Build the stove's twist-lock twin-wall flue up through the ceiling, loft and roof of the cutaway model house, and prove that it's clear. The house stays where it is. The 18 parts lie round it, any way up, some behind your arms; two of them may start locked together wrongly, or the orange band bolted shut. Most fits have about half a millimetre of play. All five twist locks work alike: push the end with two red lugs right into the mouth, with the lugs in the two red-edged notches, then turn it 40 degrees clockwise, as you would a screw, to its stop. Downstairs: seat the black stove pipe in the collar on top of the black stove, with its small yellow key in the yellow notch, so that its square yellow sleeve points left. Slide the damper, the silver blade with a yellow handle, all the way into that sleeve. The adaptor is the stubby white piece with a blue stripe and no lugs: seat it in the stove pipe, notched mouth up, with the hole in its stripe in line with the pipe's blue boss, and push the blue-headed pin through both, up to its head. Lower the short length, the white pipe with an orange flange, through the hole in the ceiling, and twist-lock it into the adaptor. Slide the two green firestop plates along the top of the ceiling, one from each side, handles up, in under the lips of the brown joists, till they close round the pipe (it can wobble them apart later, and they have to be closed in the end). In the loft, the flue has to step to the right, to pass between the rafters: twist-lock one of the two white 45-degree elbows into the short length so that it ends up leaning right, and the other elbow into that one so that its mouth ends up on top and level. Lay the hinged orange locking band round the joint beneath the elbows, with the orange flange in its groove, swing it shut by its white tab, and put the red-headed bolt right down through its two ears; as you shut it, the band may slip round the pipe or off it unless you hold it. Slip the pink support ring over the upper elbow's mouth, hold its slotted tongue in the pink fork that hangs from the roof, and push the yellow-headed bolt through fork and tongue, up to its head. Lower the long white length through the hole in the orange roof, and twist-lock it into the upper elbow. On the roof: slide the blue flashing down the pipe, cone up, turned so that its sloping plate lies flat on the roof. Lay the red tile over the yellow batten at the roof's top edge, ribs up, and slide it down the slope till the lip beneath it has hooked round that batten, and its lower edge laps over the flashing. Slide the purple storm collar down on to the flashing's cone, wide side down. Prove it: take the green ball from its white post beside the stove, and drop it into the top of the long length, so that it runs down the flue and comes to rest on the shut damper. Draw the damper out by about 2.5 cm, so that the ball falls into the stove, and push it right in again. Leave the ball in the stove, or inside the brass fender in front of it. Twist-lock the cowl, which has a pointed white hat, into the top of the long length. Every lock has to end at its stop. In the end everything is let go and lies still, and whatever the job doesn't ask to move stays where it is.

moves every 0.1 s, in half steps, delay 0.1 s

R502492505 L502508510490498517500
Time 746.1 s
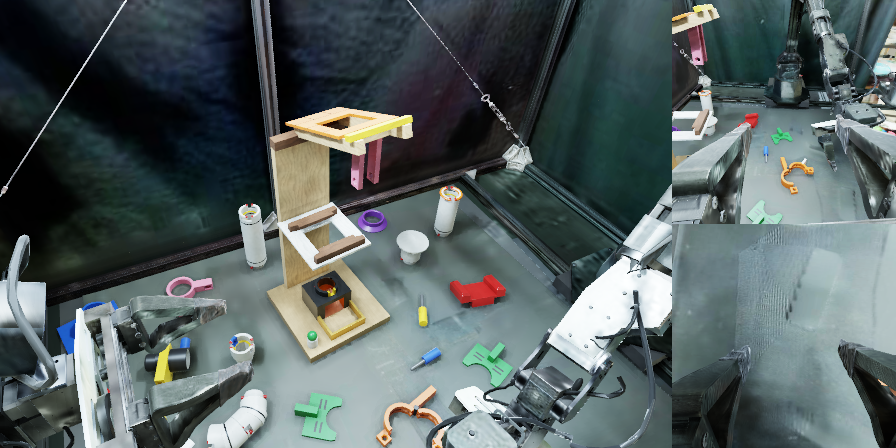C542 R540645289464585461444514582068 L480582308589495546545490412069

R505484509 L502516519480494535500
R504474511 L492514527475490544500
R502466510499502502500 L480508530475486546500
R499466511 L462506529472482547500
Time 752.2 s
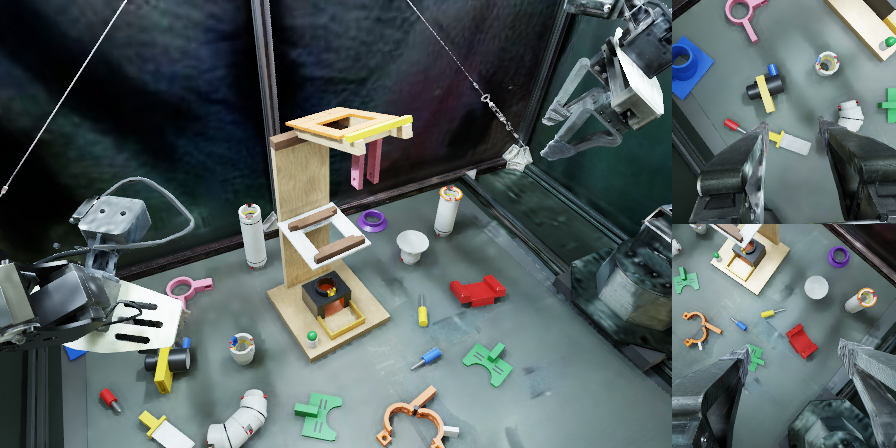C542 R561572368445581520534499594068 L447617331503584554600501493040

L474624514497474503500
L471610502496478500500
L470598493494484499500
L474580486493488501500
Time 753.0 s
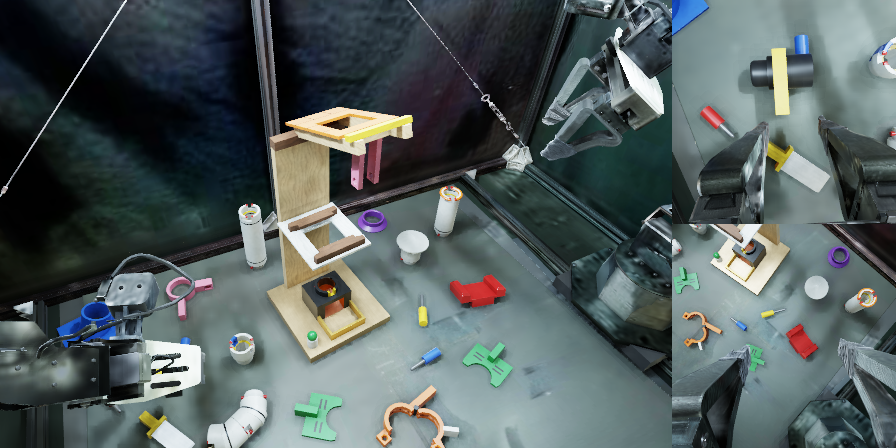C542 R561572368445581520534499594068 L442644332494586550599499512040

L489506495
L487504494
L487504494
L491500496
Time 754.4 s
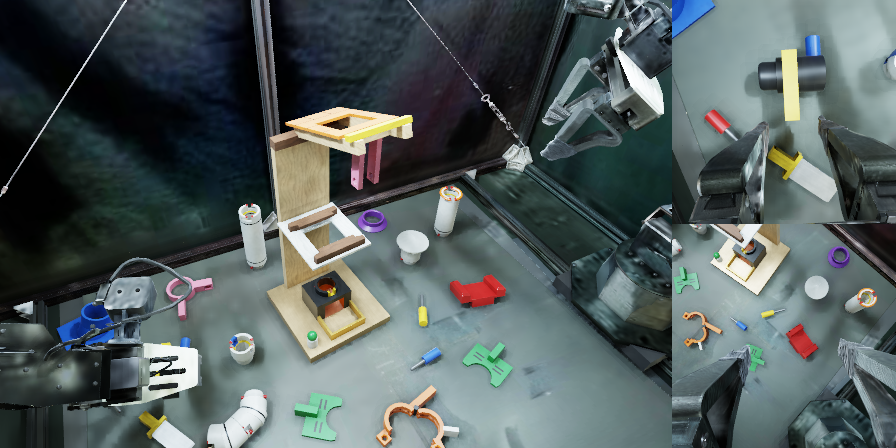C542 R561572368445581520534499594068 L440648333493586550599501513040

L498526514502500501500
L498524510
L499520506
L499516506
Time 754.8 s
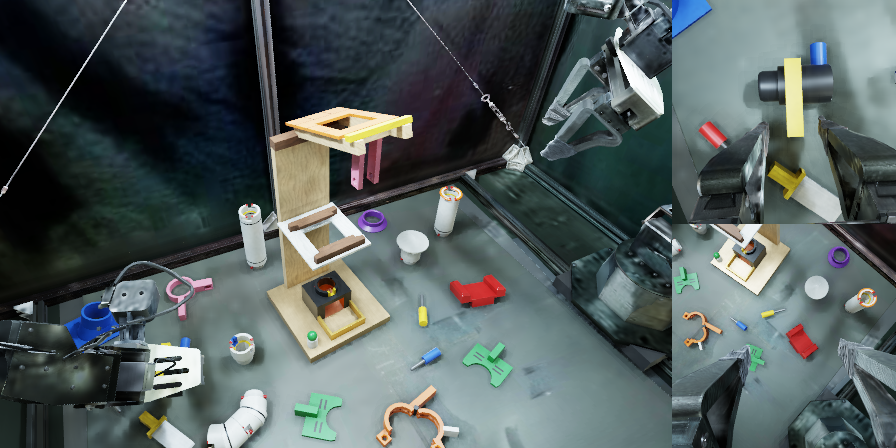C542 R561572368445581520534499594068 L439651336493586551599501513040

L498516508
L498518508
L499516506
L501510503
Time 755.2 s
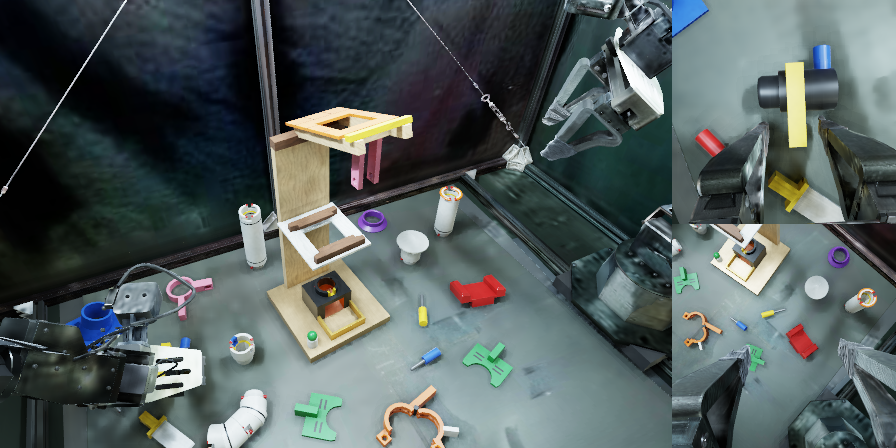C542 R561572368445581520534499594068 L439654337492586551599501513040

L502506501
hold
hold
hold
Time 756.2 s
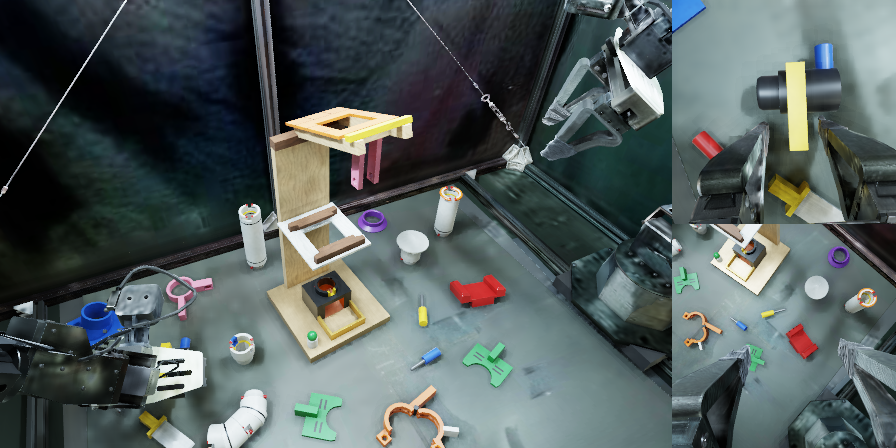C542 R561572368445581520534499594068 L439655337492586550599501513039

L502498501500500500461
L501498503500500500475
L499498502500502500488
L500498500500502500488
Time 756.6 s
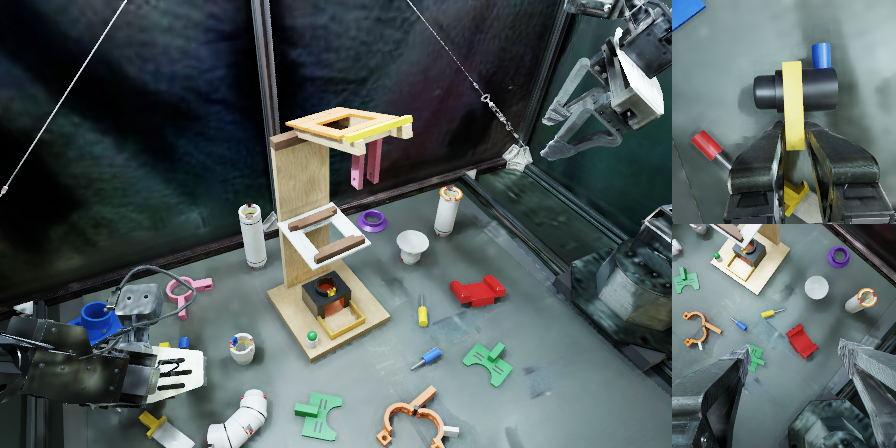C542 R561572368445581520534499594068 L439655337492586550599501513013

L500500500500500500488
hold
hold
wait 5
R456494519507500519485 L507478499501502498490
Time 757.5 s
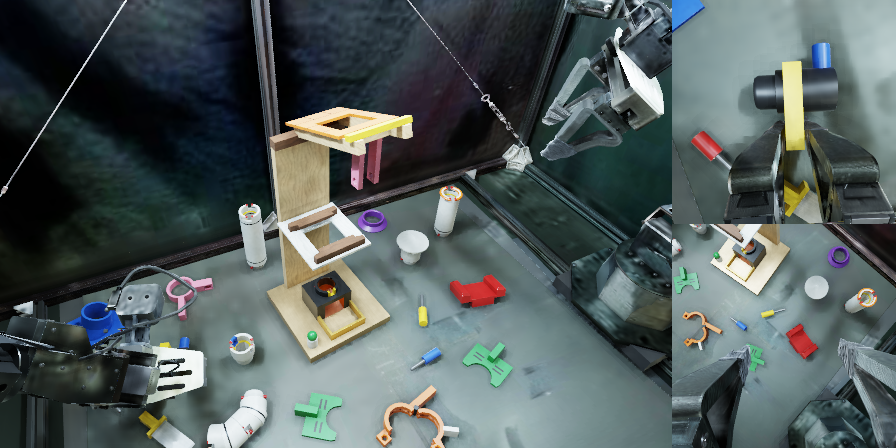C542 R561572368445581520534499594068 L439655337492586550599501513012

R413488541514502537485 L512458497
R387484560522500548491 L553446485505512485490
R382482569528498548500 L591446469508520473490
R390478566535490549500 L616448459509528462490
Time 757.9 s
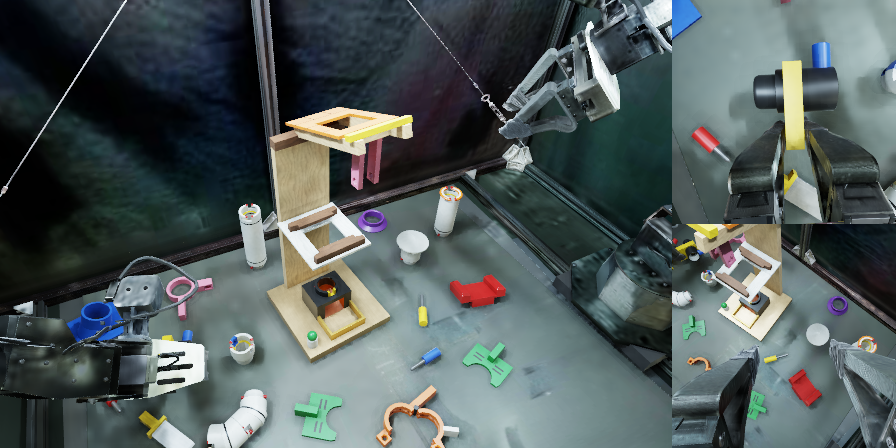C542 R544567375426561527533498594054 L446647335501585552599493508012

R399478561537486548500 L621450452507528461490
R415482551539478544500 L621456457501524459490
R426486541541474541500 L624458465498520457490
R443498524540470534500 L628454475493516453490
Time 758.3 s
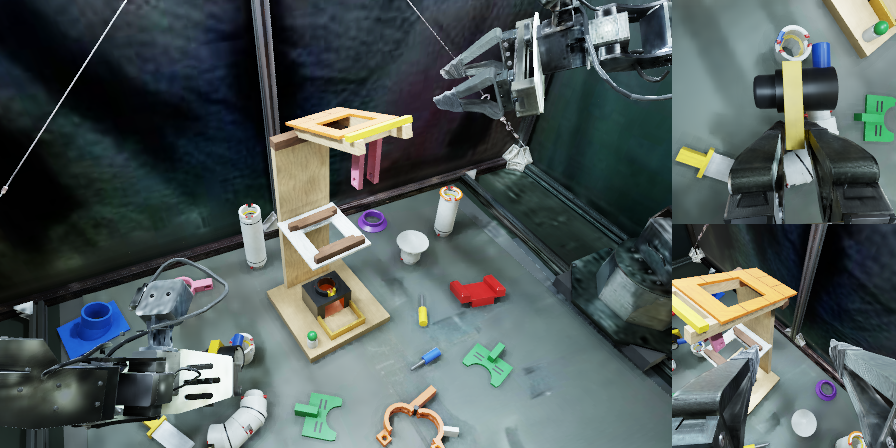C542 R528562384409531529525484596054 L467639327530580552595470493012

R454506510539464529500 L629450478491516452490
R470520493537458524500 L629448478491516452490
R483532484535456520500 L627444477491514452490
R502548466531450514500 L621442476490514454490
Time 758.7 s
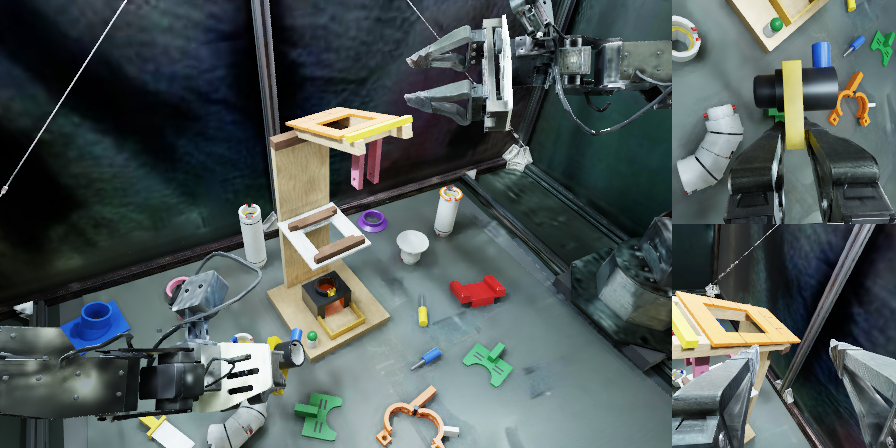C542 R521563384401509510506463593054 L488630324556570545581443488012

R516558455528446511500 L617438475490514456490
R528564449520448505500 L599442475492512461490
R533566447514452502500 L585444478493510464490
R526556448509458500500 L567452483494510471490
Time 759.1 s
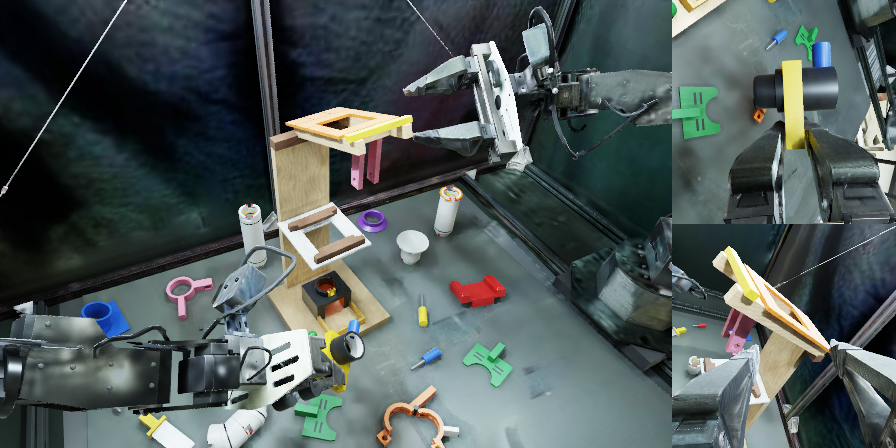C542 R524573375402505479480448583054 L505621320573557537565425488012

R515546452504464500500 L559458483495508473490
R507536457503468499500 L546464486496508480490
R501532463499472497500 L542468486497508483490
R498528466499476497500 L535470490498508486490
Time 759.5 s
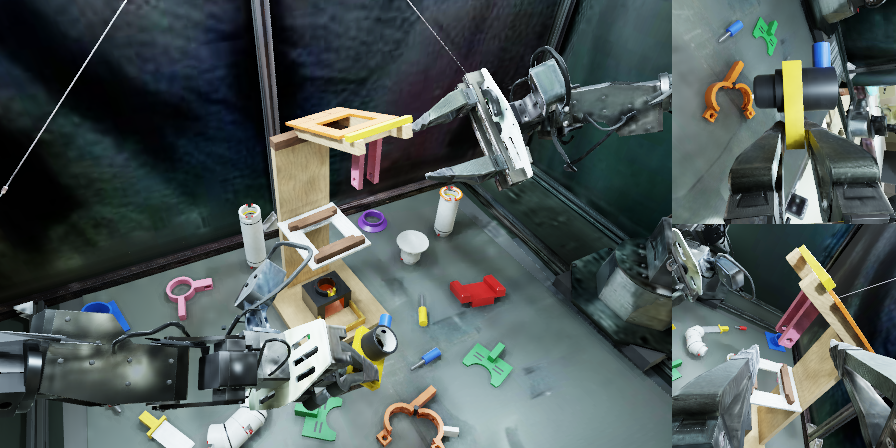C542 R525580366409508458461445574054 L512615318581549532555417489012

R495520469498476499500 L531474490500506487490
R492510470497478501500 L520482494502504492490
R494508471497480503500 L513488495503504495490
R494504475497484503500 L508492497
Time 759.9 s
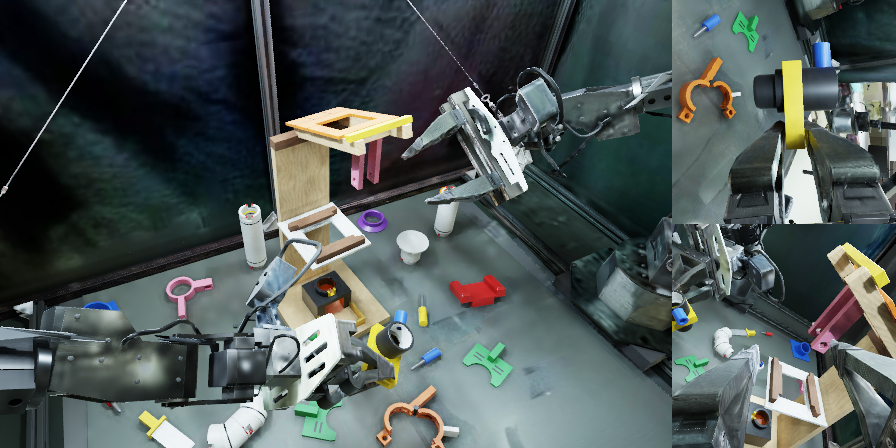C542 R524585361416509447451445568054 L515613317584545531550414489012

R495502478497486503500 L508494497
R496498480497488503500 L508492497
R495500482497488501500 L506494496
R497496488499492502500 L505494498
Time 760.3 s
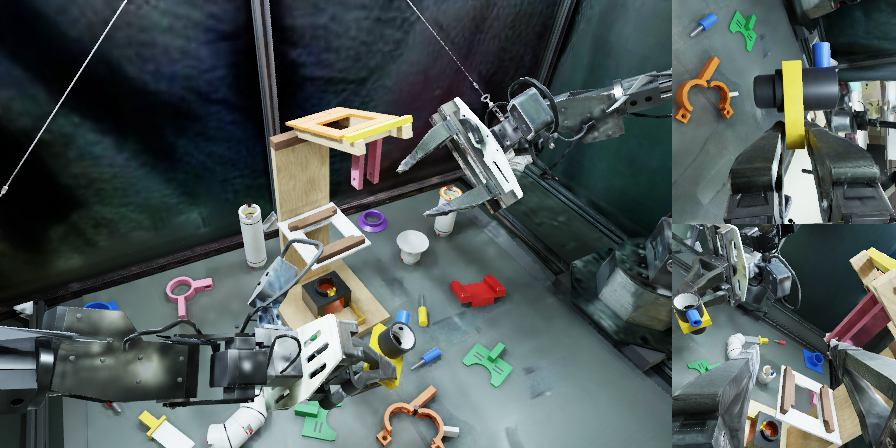C542 R523587358421509439445445563054 L516613317584545530550414489012

R499492493
R499490497 L503496499
R499490497
R499490497
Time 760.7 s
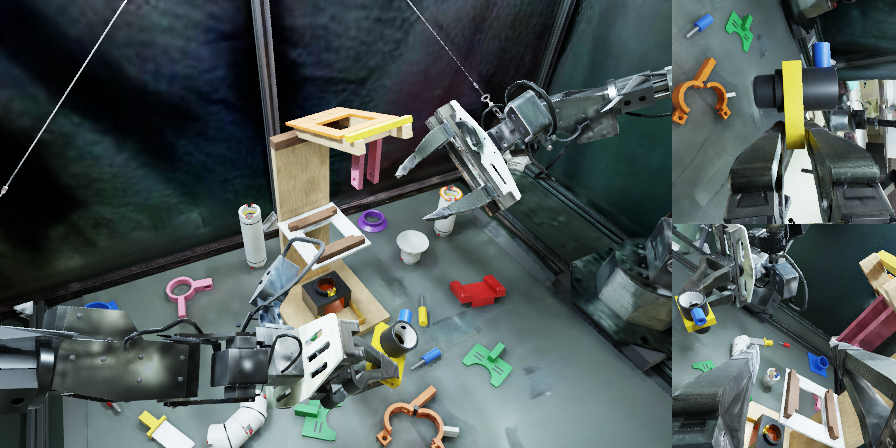C542 R523587357422510438444445562054 L516612317585544530549414488012

R498490499
R500490500
R500494500
R500496500
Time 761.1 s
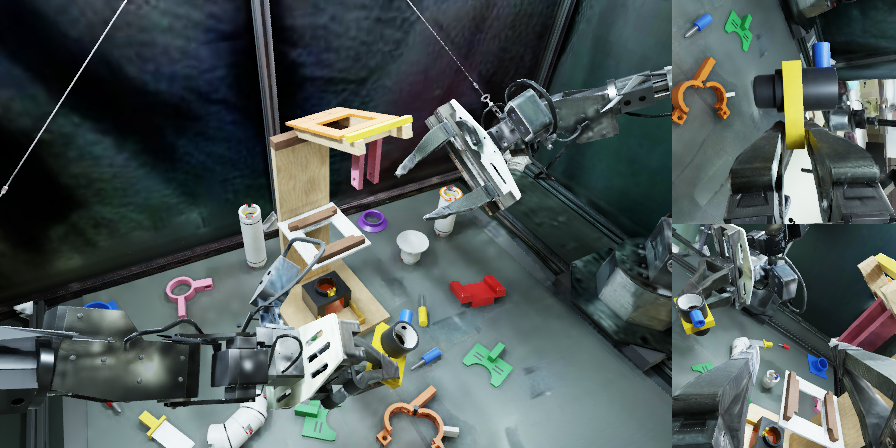C542 R523586357422509438444445562054 L516612317585544530549414488012

hold
hold
hold
R501502494499498502500
R498506490500494500500
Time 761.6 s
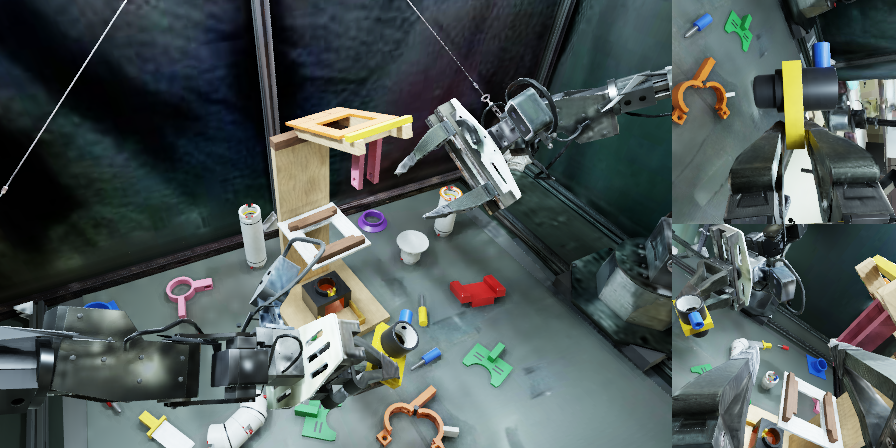C542 R523586357422508438445445562054 L516612317585544530549414488012

R499510484498490499500
R497514483499488497500
R497516483499488497500
R495516482499488497500
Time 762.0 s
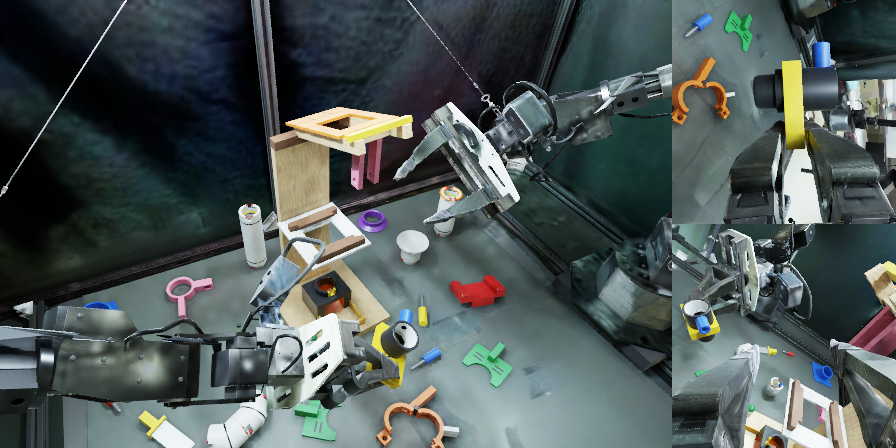C542 R523587354426507434441445560054 L516612317585544530549414488012

R495516482500488500500
R496518480501488498500
R496518480499486497500
R496518480499486497500
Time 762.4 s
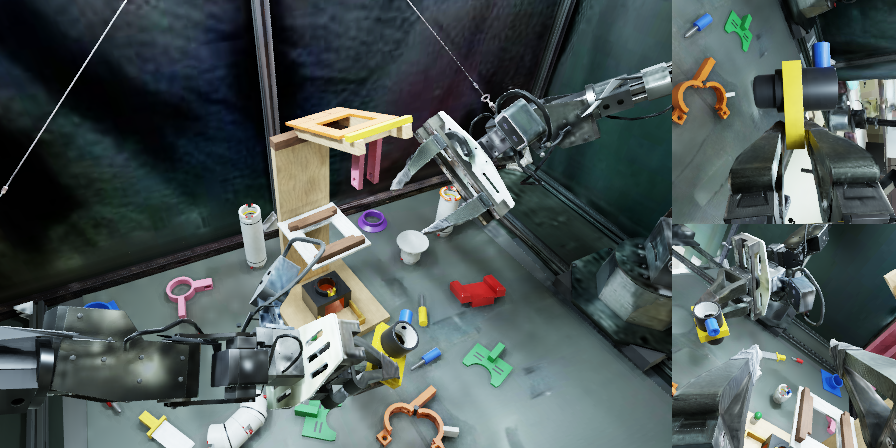C542 R522589351431507428437446556054 L516612317585544530549414488012

R498516481498488499500
R497514483500488500500
R498516481500488500500
R497516483501488498500
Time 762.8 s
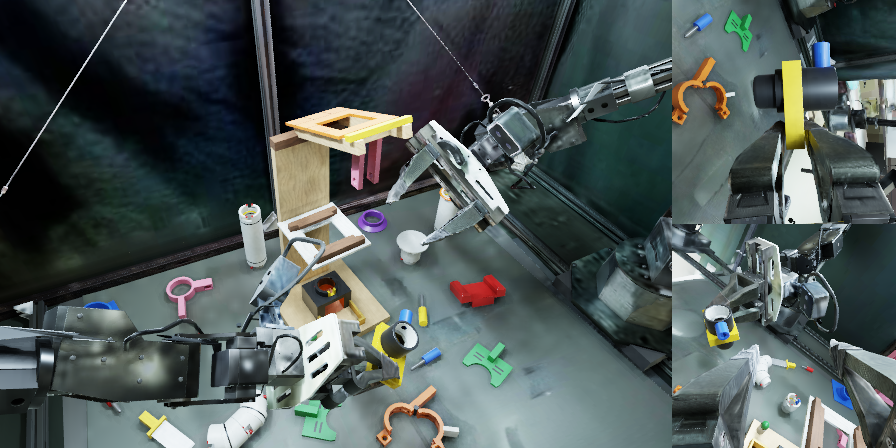C542 R521590348436506424434446551054 L516612317585544530549414488012

R498518481499488497500
R498518479498486499500
R500518476498484499500
R500520476498484499500
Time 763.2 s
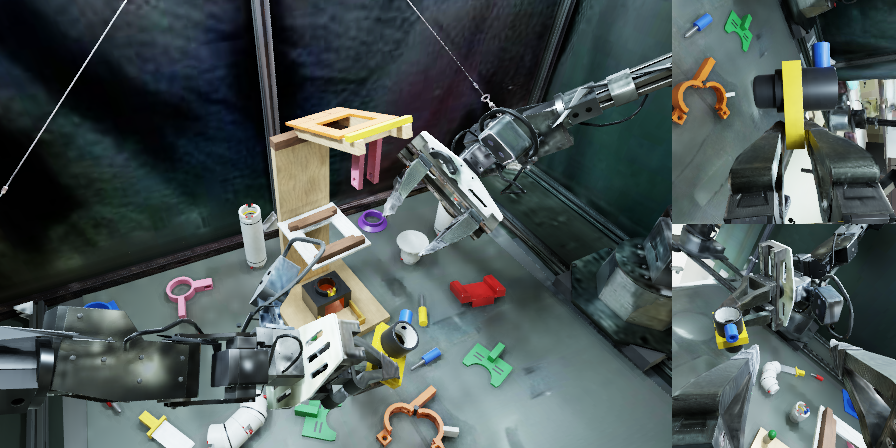C542 R521593345442506419430446547054 L516612317585544530549414488012

R500526471498482499500
R499526469498480499500
R502528468496478498500
R502528468496478498500
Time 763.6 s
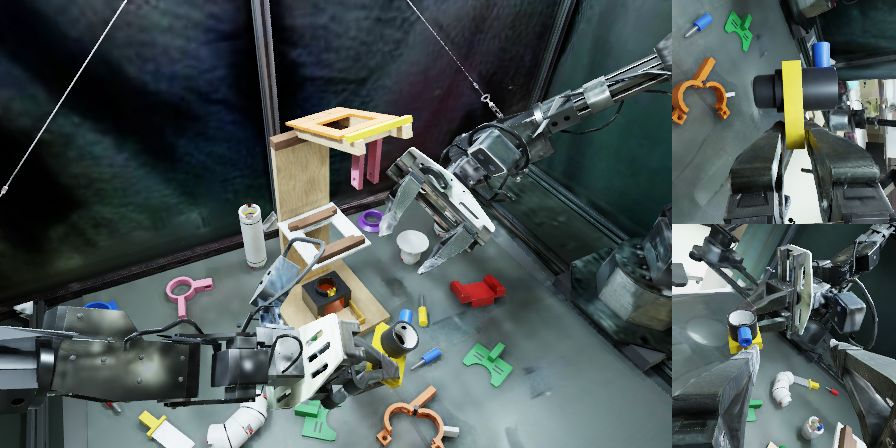C542 R520597340451504413425447540054 L516612316585544530549414488012

R504530467496476498500
R505532465496476500500
R510532465494476499500
R508532468495478497500
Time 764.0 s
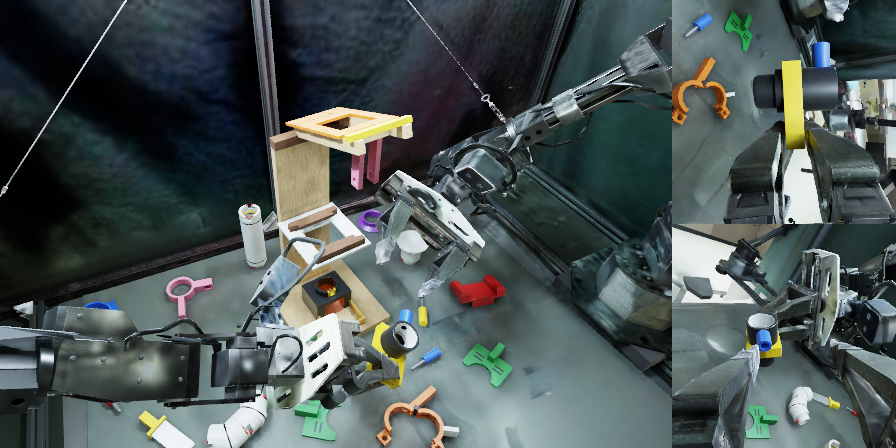C542 R520601335463501407420448531054 L516612316585544530549414488012

R511528472494478499500
R510526474496480500500
R509518484498488499500
R505510494
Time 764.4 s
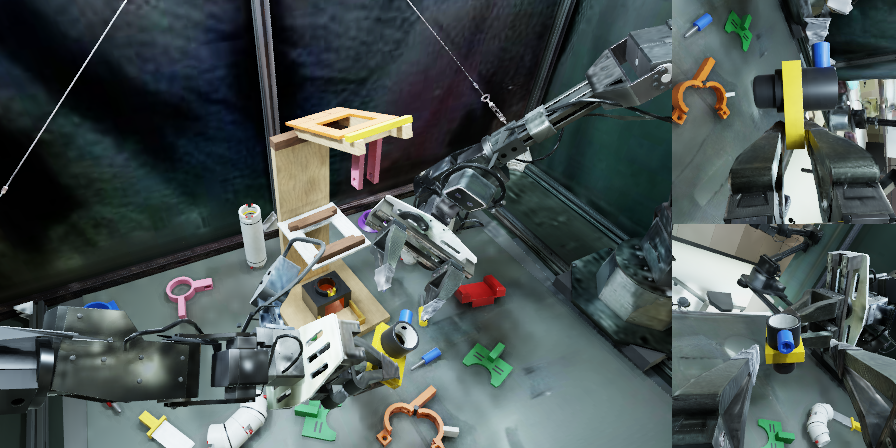C542 R521606330474498404417449524054 L516612316585544530549414488012

R503504499
hold
R504502500
R504502500
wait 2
